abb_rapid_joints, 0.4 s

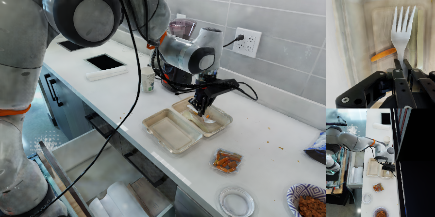R joints -16 29 9 -102 -5 132 -80, 650 -85 38, 0 0 -100, -97 25 0, 9. Camera 32 -481 576, 57 58 -58, 71 -70 0
MoveAbsJ [-15.5,28.9,9.1,-102.4,-5.5,131.5,-80.3], vmax, fine, tool0;
g_MoveTo 9.1;

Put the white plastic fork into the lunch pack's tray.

MoveAbsJ [-15.5,28.7,9.2,-102.8,-5.5,131.7,-80.1], vmax, fine, tool0;
g_MoveTo 2.3;
